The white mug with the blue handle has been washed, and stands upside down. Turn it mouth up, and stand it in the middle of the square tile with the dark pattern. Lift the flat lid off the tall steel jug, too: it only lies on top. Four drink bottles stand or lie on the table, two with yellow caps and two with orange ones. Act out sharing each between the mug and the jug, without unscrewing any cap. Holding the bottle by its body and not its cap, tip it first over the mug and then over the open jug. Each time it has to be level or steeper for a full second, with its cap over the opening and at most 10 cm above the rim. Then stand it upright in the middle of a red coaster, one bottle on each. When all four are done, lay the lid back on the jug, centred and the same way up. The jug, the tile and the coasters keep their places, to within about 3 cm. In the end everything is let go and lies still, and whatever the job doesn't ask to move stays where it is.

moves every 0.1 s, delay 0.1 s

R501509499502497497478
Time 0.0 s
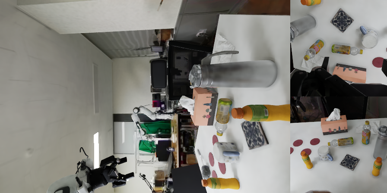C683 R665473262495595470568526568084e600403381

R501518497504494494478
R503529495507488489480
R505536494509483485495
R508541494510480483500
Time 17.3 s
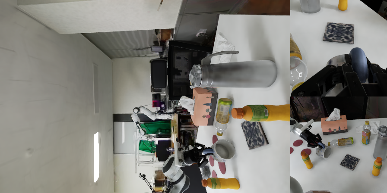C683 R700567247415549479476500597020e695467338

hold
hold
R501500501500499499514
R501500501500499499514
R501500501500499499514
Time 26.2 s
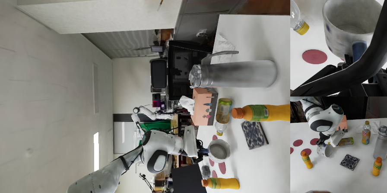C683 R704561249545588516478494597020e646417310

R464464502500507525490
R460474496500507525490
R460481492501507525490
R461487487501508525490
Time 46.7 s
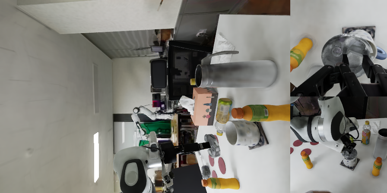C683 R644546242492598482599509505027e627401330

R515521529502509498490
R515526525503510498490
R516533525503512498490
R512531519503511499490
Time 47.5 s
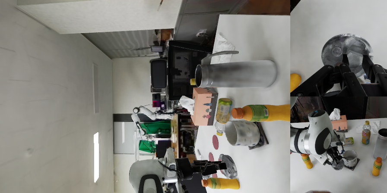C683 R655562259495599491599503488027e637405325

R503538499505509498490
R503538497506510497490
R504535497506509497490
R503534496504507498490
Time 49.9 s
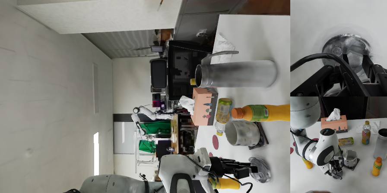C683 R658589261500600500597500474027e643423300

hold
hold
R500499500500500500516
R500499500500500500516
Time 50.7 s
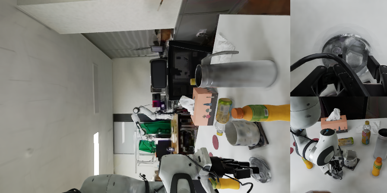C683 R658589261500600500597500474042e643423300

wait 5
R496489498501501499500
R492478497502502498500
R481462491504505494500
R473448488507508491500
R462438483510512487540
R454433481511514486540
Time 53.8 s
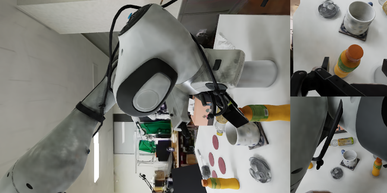C683 R600553220567571524543490411084e592431291

R491514496510506498500
R492512498509504499500
R493510499508503500500
R493510500508503500500
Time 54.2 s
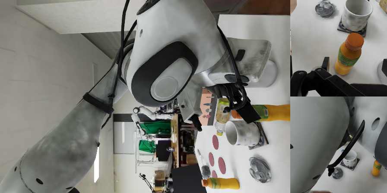C683 R597558218570567525539493408084e588438288

R493511501508503500500
R493512502508503500500
R492512502508504500500
R494510503508503500500
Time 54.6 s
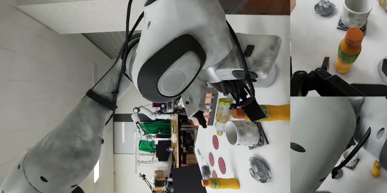C683 R596560218571566525538494408084e587441287

R495507503507502501500
R497505503507502501500
R497503503506502501500
R498503504506502501500
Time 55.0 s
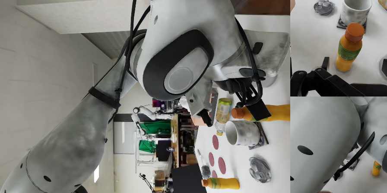C683 R595561217572565525537495407084e586443286

R498503505506501501500
R498504504505501501500
R498504503504500501500
R499503501
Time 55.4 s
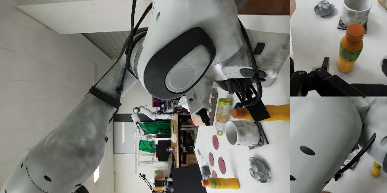C683 R595561218573564526535498406084e586444286

R499502501
hold
hold
hold
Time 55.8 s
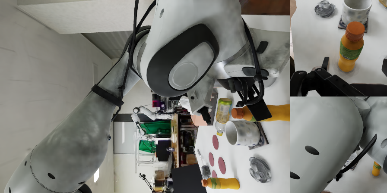C683 R595562218572564527535500406084e586445285

R499499502
R499499502
R499499502
R499499502
hold
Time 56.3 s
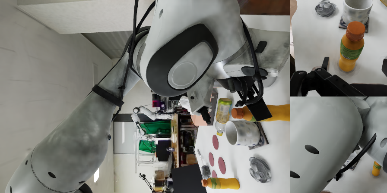C683 R595562218572564527535500406084e586445285

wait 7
R511507504
R519514507
R525519509
R527522508
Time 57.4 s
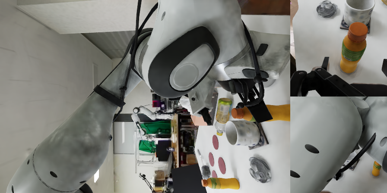C683 R596563219572563529536501407084e587445285

R524521506
R520517504497502500500
R516514502496502500500
R514512500496502499500
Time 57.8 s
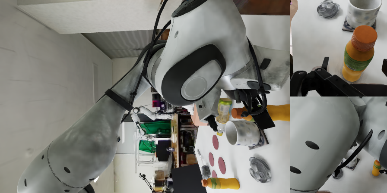C683 R602568222571564531537503407084e589445284

R513510499496502499500
R513509498496502499500
R513509498496503499500
R514509498496503498500
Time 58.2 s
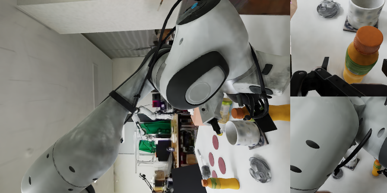C683 R604571223570564531537504407084e590445284

R512508498496502498500
R509506497496502498500
R507505496495502499500
R506505495495502499500
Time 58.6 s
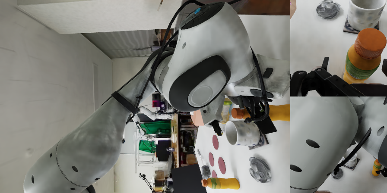C683 R606572224570564531537504407084e590445284

R506505495495502499500
R507504496496502498500
R506503497497502499500
R504502499
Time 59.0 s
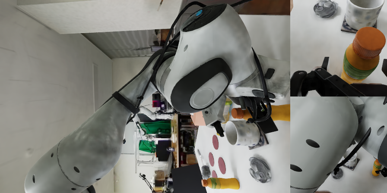C683 R607573223571564529536502407084e590445283

hold
hold
R500497500
R499497499
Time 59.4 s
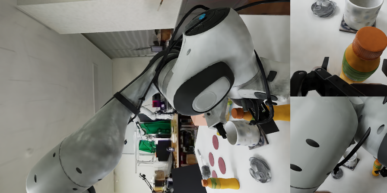C683 R608573223572564527535500406084e591445283

R499498500
hold
hold
hold
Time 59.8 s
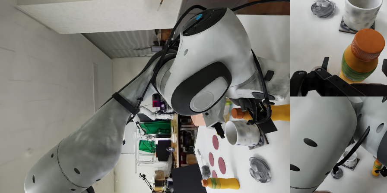C683 R607573223572564527535500406084e591444284

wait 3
R499500500500500500460
R499500500500500500460
R499500500500500500460
R499500500500500500460
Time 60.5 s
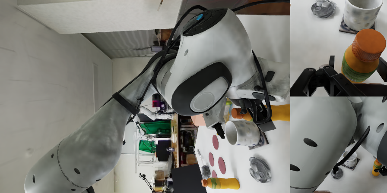C683 R608573223572564527535500406060e591444284

R499500500500500500460
R499500500500500500460
R499500500500500500460
R500500500500500500460
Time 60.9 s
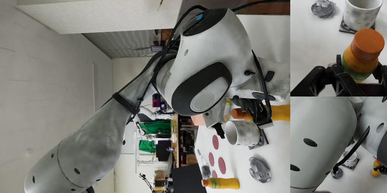C683 R608573223572564527535500406047e591444284

R500500500
R499500500
R499500500
R500500500
R500489499498499500490
R501478499497499500490
R504468498489497500490
R507460497482495500490
R512459498477493500490
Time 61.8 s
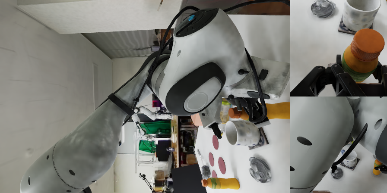C683 R607569222571566525537495407047e591441285

R517461500475492500490
R522465503474492500490
R524469504474492500490
R526472506474492500490
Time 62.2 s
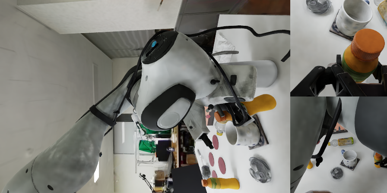C683 R610560220569572513544473415047e594429292

R528474507473492500490
R530477508473492500490
R531479508473492500490
R532482508474492500490
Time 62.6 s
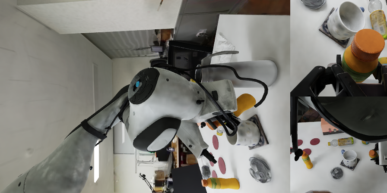C683 R618556220568573498551451429047e598420299

R533483507473492500490
R534485505473492500490
R534487503473492501490
R534489501473492501490
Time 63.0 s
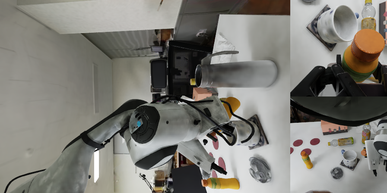C683 R627554222568572485555436446047e600415304

R534490498473492501490
R534491495473491501490
R533492492473491500490
R531492488473492500490
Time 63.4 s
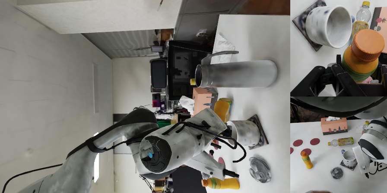C683 R638554224569566471561425473047e603414305

R530494485473492500490
R529497483472492499490
R530499481472491499490
R530500479472491497490
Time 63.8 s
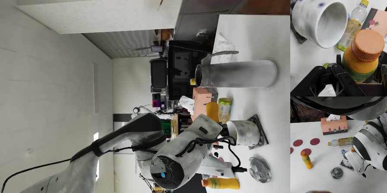C683 R646554223570559460564423499047e603415304

R529500478473492497490
R522498478480494496490
R520497477482495496490
R519495476483496496490
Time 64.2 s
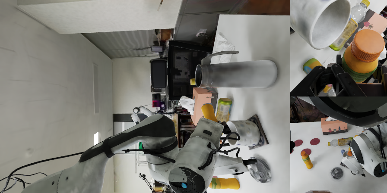C683 R651556222573551454564426520047e602418301

R518494476484497496490
R516494478487498496490
R515495479489498496490
R515495479490498496490
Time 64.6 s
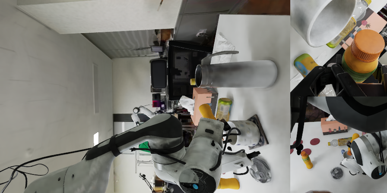C683 R655557220575545451564430533047e600421298

R516495479490498495490
R515495480492499495490
R513494482492499495490
R511493483492500495490
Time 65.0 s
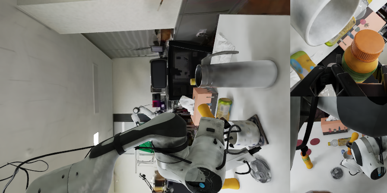C683 R656558219576542450562432538047e600423296

R510491484492500495490
R508491484493501494490
R507491485494501495490
R506492485495501495490
